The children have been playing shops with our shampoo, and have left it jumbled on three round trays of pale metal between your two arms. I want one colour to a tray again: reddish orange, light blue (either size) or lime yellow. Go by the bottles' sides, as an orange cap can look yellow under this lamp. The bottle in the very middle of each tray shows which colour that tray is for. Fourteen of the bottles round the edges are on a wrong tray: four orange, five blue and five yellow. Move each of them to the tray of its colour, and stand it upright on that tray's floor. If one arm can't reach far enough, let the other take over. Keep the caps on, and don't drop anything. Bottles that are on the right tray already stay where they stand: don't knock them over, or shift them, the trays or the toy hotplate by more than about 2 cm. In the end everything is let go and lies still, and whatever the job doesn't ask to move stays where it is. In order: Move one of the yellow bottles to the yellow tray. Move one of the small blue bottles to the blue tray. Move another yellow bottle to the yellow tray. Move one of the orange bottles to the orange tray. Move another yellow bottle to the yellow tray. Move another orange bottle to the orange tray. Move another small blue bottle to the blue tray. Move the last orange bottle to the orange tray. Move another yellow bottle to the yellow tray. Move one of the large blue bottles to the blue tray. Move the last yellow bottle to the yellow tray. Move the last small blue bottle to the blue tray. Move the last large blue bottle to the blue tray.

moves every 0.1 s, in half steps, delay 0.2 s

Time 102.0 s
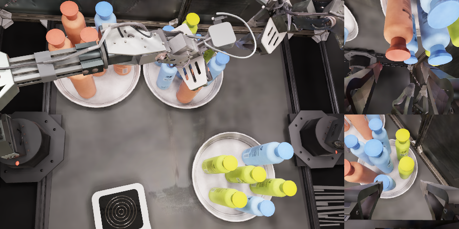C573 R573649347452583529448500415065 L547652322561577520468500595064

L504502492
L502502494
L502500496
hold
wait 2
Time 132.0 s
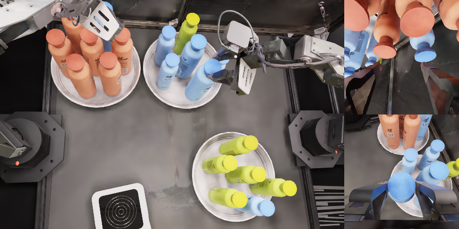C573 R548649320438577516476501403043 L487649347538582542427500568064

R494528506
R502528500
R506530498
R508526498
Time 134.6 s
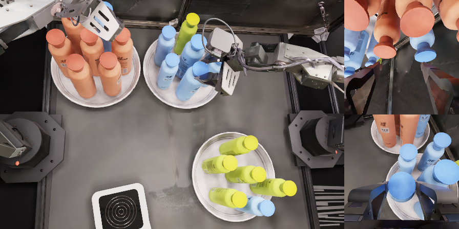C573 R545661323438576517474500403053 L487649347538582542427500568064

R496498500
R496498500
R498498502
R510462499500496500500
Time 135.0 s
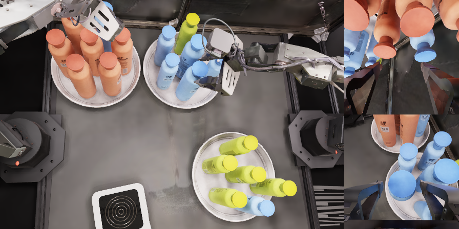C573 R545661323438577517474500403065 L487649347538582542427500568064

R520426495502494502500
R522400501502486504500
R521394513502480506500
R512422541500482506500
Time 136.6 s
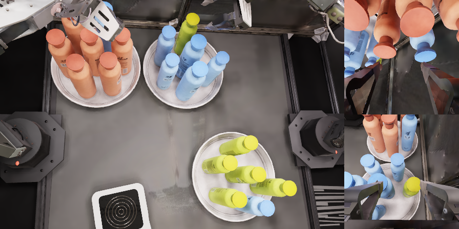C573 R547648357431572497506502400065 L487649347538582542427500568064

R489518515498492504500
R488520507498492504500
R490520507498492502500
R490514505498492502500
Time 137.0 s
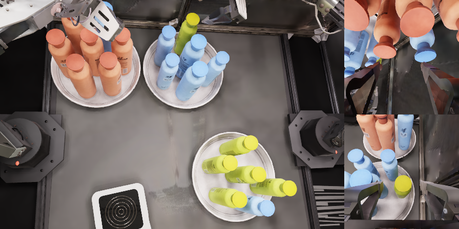C573 R545654364430571493512501401065 L487649347538582542427500568064

R492510502
R492508498
R490508497
R490512497
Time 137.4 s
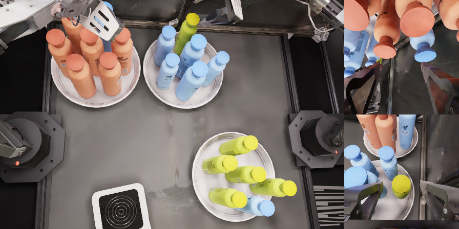C573 R544657365431571490515501401065 L487649347538582542427500568064

R492514496
R494510494
R496506492
R497504490
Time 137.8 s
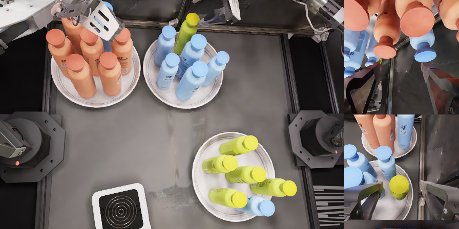C573 R543659366430571491515502401065 L487649347538582542427500568064

R499504490
R497502490
R498502492
R498502492
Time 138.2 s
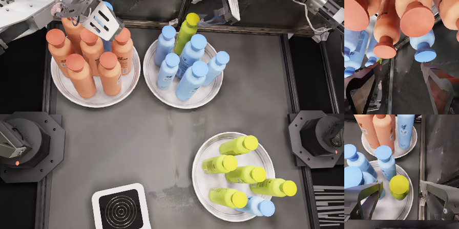C573 R543659366430571490515501401065 L487649347538582542427500568064

R498500494
R498498496
hold
hold
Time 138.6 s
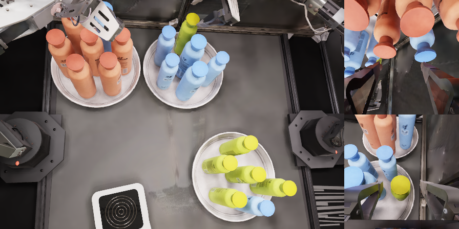C573 R543659365430571489515500401065 L487649347538582542427500568064

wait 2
R492526498
R484552499
R484558497
R488548497
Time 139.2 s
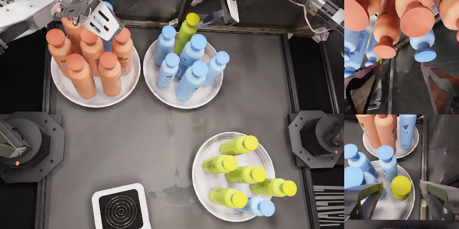C573 R542661365430570489516501401065 L487649347538582542427500568064

R494524500500502500460
R498514502500502500460
R500508502500502500460
R502506502500500500463
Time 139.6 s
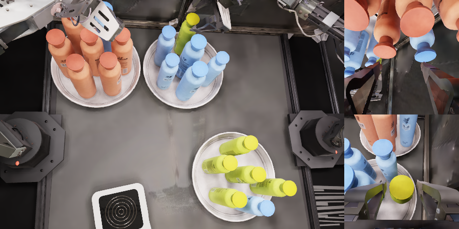C573 R541668364430570489516501401045 L487649347538582542427500568064

R502506502500500500463
R502506502500500500463
R502484500
R502462502
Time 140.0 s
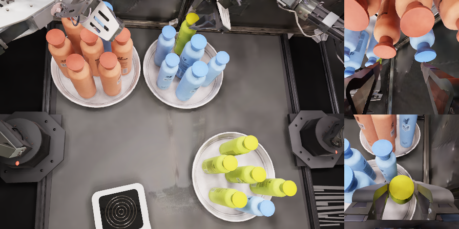C573 R540668364429570489516501401037 L487649347538582542427500568064

R502424502
R498388504
R498408506
R498436506506500504490
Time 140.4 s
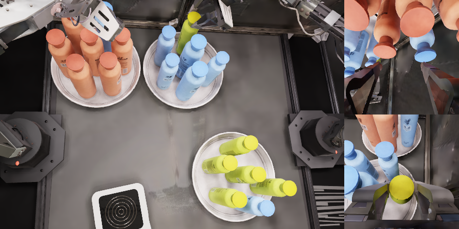C573 R541664364431572488516498401037 L487649347538582542427500568065

R500458504506502504490
R498464504504502504490
R498464502504502506490
R496464502504502506490
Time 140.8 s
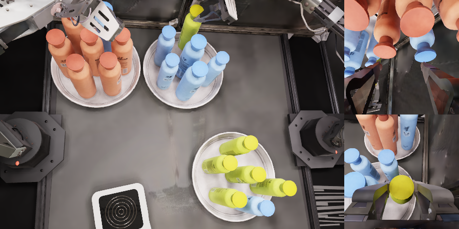C573 R541658364432572488516499401037 L487649347538582542427500568065

R498472502504500506490
R498474500
R498478500
R500490500
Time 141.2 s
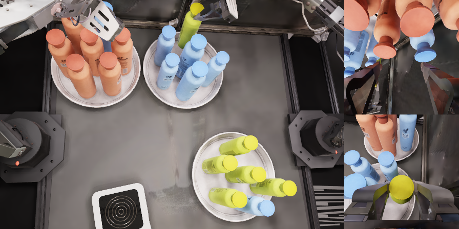C573 R541656365431571489515499401037 L487649347538582542427500568065

R500494502
hold
hold
hold
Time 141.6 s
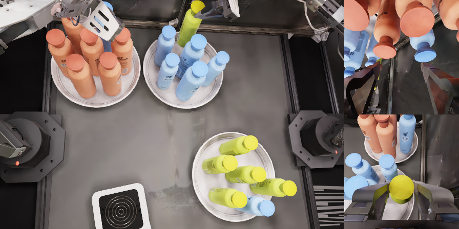C573 R541654365430570489516501401037 L487649347538582542427500568065

hold
R528502497500504498490
R555504491498506498490
R577506490498512498490
R587512490498514498490
R589516485498516498490
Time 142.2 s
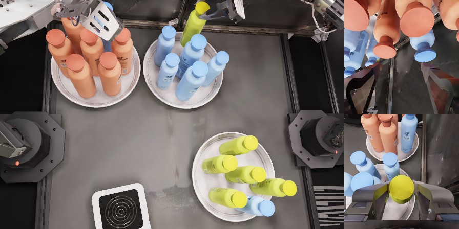C573 R545652363429570491515502401037 L487649347538582542427500568065

R585520478496516498490
R584522472496518498490
R582522466496518496490
R578524460496518496490
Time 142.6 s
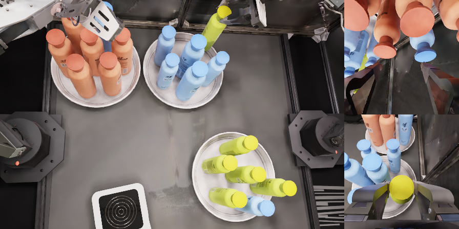C573 R560651360428570498505502400037 L487649347538582542427500568065

R576526458494518496490
R570530454494518496490
R565530447494516496490
R559532441494514494490
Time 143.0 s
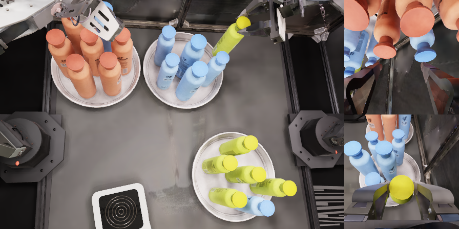C573 R572650353427569505496503400037 L487649347538582542427500568065

R552534433494512494490
R542534426494508494490
R534534422494506494490
R532536422494504494490
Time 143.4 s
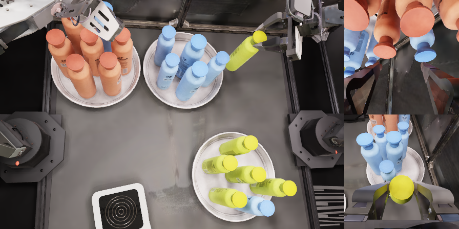C573 R582649344428568511488503401037 L487649347538582542427500568065

R530536423494502492490
R528538423494500492490
R526538423494500492490
R524538423495496490490
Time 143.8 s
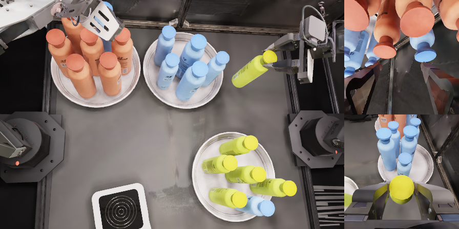C573 R588649328427567513485503401037 L487649347538582542427500568065

R522538423497494490490
R522538425497492490490
R522538425497490490490
R522540427497488488490
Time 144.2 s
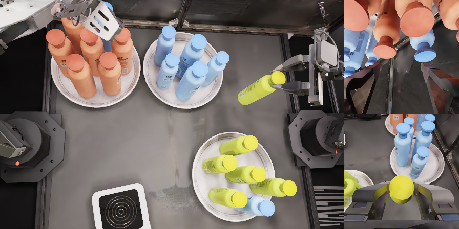C573 R592649313426567510487501401037 L487649347538582542427500568065

R520538425499486488490
R518540425499484486490
R516538423501480486490
R514540425503476486490
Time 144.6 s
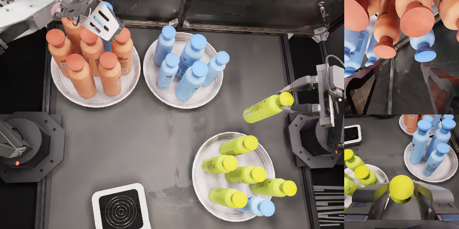C573 R596649299425566504495500400037 L487649347538582542427500568065

R510538424503474488490
R506538424503472486490
R504536422505472486490
R498540426505472486490
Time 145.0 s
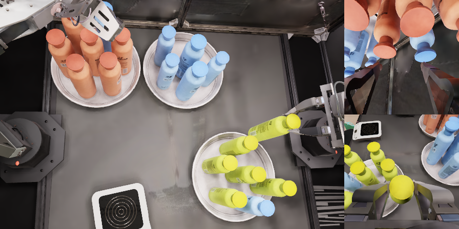C573 R599649284425566492510499400037 L487649347538582542427500568065

R494542428507470488490
R488558451507480488490
R490574469507488488490
R491568488507496488490
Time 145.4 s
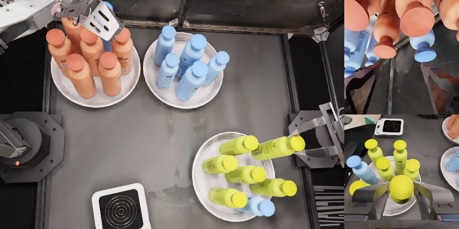C573 R601650271428566479527499404037 L487649347538582542427500568065

R492568498507500488490
R492568502507500488490
R492568502507500488490
R494564504507500488490
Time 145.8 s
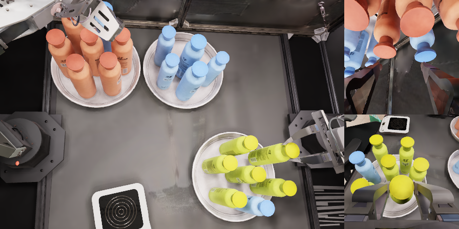C573 R600655268429566476531499405037 L487649347538582542427500568065

R496556504507500488490
R496552506507502488490
R496552506507502490490
R496554506507502488490
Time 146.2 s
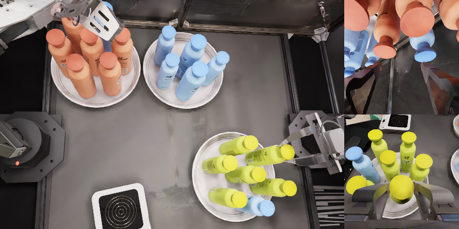C573 R600659267429566476532499405037 L487649347538582542427500568065

R498556506507502488490
R498554506507502488490
R498548506507502488490
R498544506507500488490
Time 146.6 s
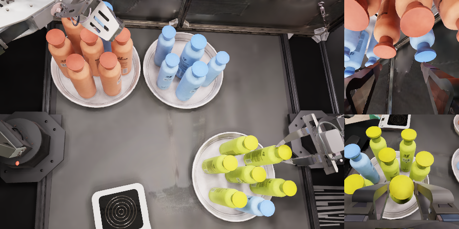C573 R600662267429566476531500405037 L487649347538582542427500568065

R498540504507500488490
R498538506507500488490
R498538506507502488490
R498536506507502488490
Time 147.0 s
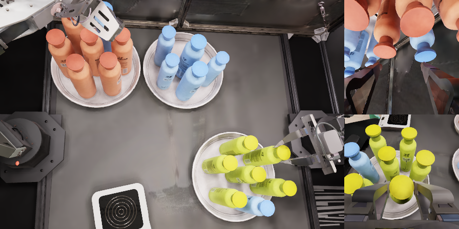C573 R599663267429566476532500405037 L487649347538582542427500568065

R500528504504500492490
R500516502
R500508502
hold
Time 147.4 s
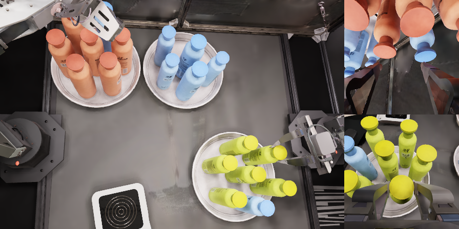C573 R599667268431569478531501405037 L487649347538582542427500568065

hold
hold
hold
R500504500
